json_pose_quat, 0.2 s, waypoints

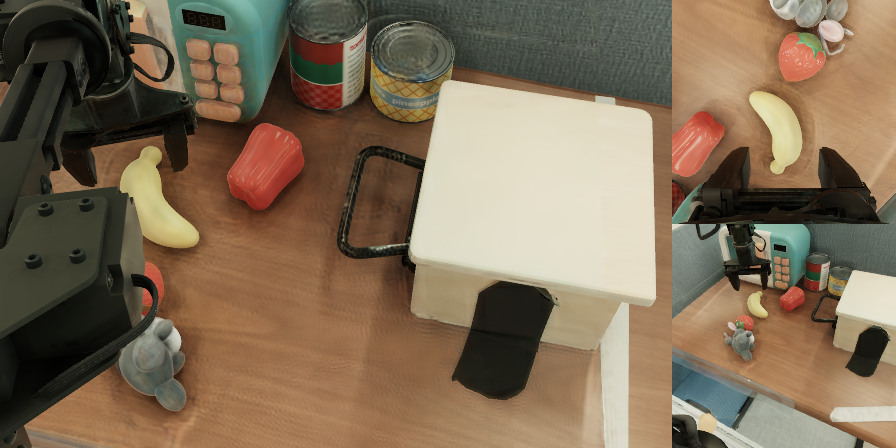R 338 154 76, 7 3 -100, -48 88 -1, 56. Camera 16 -90 579, 52 15 -84, 28 -96 0
{"arm": {"position": [0.338, 0.154, 0.076], "rotation": [0.037, -0.248, 0.968, 0.004], "gripper": 0.056}}

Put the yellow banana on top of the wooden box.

{"arm": {"position": [0.343, 0.153, 0.063], "rotation": [0.012, -0.327, 0.945, 0.004]}}
